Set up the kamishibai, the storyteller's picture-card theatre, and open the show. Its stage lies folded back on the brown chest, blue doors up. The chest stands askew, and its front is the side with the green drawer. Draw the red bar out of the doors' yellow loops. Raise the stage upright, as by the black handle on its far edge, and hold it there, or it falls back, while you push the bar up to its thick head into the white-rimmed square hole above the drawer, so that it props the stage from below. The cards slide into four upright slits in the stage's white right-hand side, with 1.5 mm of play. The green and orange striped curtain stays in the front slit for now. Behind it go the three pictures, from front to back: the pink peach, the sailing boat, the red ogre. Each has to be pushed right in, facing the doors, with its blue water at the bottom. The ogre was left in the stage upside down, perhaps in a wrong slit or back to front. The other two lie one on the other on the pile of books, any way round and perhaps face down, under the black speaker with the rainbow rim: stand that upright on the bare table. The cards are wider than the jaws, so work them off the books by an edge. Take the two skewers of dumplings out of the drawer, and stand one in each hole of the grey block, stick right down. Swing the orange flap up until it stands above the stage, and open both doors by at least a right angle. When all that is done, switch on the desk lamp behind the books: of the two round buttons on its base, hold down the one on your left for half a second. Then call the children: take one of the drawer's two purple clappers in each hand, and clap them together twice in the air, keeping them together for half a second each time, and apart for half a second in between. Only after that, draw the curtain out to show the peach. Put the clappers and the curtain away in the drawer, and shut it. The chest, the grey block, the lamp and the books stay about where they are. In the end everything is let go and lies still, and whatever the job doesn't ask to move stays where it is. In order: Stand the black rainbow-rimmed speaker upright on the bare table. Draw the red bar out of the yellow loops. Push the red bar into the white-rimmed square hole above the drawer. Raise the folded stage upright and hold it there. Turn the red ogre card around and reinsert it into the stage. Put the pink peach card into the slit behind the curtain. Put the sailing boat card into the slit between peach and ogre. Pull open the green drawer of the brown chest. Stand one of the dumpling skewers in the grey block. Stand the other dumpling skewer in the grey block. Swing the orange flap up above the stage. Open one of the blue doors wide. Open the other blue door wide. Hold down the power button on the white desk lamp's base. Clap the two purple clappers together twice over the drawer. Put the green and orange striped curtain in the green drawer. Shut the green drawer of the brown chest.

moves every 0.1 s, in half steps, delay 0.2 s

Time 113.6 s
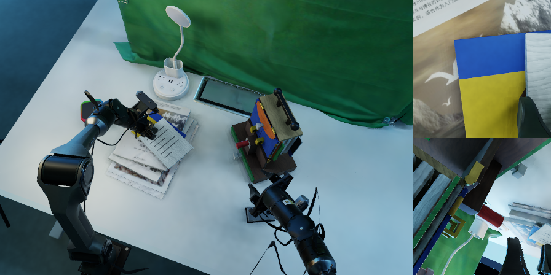C565 R532713321469561573436543437048 L452738372538590522567490427021

R429518545518474462500 L511500483
R448512538516480469500 L509500488
R448514538516482469500 L505500492
R442518540518480468500 L502500495
R452516537515482471500
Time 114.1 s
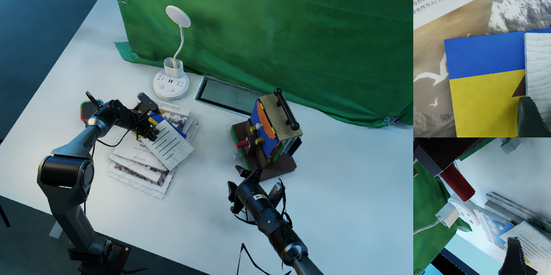C565 R517717326469562572459560431048 L453738370539590520567488426021

R445520537517480470500
R440522539518478468500
R451518535516484473500
R446520534517482470500
R443524536519480470500
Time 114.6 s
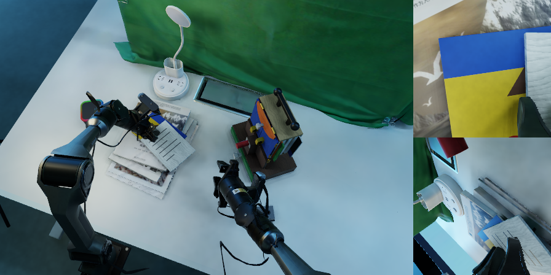C565 R505722331469561573480571432048 L454738370539590519566487426021

R452520532516484473500
R455520529516484475500
R459516528517486477500
R461514527516488479500
R466512525514488480500
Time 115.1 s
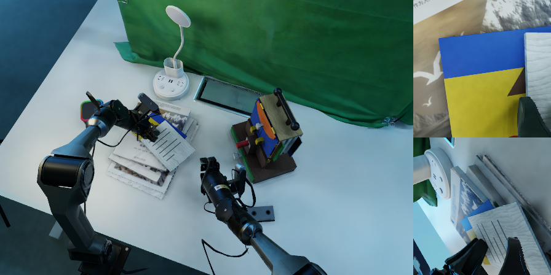C565 R494727335469560574500578437048 L454738370539590519566487426021

R476506521513490483500
R483506517510494488500
R486506516509496490500
R486506516509496490500
R485504516510494488500
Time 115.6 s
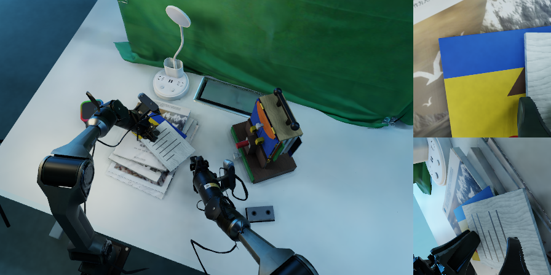C565 R488730338469559575511580442048 L454738370539590519566487426021

R485502516510494488500
R485504516510494488500
R490502514509496490500
R496500512506498494500
R500498511507500495500
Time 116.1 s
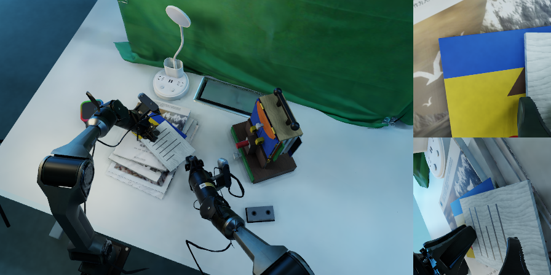C565 R485732339469558575517581444048 L454738370539590519566487426021

R500496511507500495500
R500496511505500496500
R500498511505500496500
R501498508505500496500
R502498506
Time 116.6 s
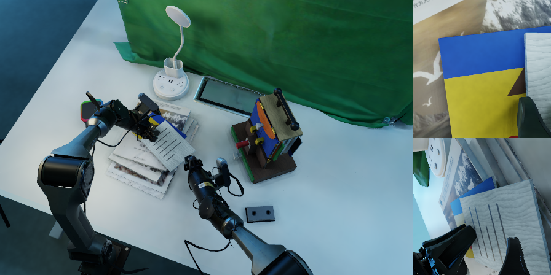C565 R484732339469557576519582446048 L454738370539590519566487426021

hold
hold
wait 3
R497506514
R495514527500496500500
R492522541
